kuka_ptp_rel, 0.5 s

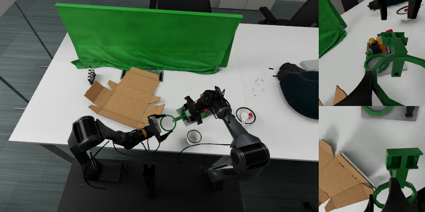R joints 18 83 -63 19 63 68, 265 -145 167, 13 35 -93, -83 -48 -30, 38. L joints -59 101 -27 -5 -57 24, 229 -49 118, 57 -79 -23, -81 -48 -35, 86. Camera -167 -20 934, 52 2 -85, 7 -100 2

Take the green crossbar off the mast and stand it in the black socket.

R: PTP_REL {A1 2.38, A2 0.08, A3 2.25, A4 -0.06, A5 -3.44, A6 1.35}
L: GRIP(75.2)
